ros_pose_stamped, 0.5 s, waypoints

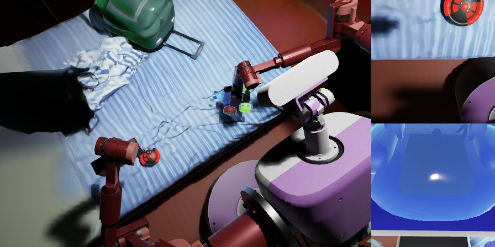R 420 -179 114, -4 -4 -100, 74 -68 0, 82. L 376 411 311, -1 1 -100, -1 -100 -1, 92. Camera 147 289 1246, 24 -16 -96, -55 -84 0
right_pose: {position: {x: 0.4198, y: -0.1789, z: 0.1145}, orientation: {x: 0.916, y: 0.401, z: -0.025, w: 0.009}}
right_gripper: {position: 0.0820}
left_pose: {position: {x: 0.3765, y: 0.4113, z: 0.3110}, orientation: {x: -1.000, y: 0.005, z: 0.005, w: 0.007}}
left_gripper: {position: 0.0920}

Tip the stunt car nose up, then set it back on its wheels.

right_pose: {position: {x: 0.3950, y: -0.1753, z: 0.1160}, orientation: {x: 0.891, y: 0.395, z: -0.204, w: 0.087}}
right_gripper: {position: 0.0414}
left_pose: {position: {x: 0.3765, y: 0.4113, z: 0.3110}, orientation: {x: -1.000, y: 0.006, z: 0.005, w: 0.007}}
